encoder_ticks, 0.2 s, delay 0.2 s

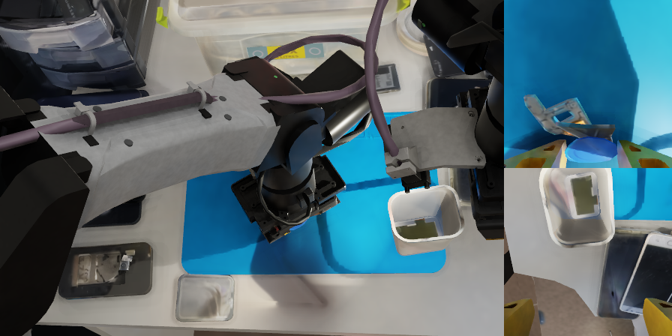R joints 37 96 80 -74 1 -57, 243 -133 141, 0 -1 -100, 100 6 0, 70. L joints -45 115 75 -50 1 -77, 254 57 15, 0 0 -100, 53 -85 0, 30. Camera -1 -2 702, 41 15 -90, 6 -99 -13
2465,3143,2962,1202,2057,1398,70,1537,3357,2901,1479,2055,1170,30

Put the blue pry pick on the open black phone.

2465,3143,2963,1202,2057,1398,70,1551,3235,2872,1467,2060,1210,27
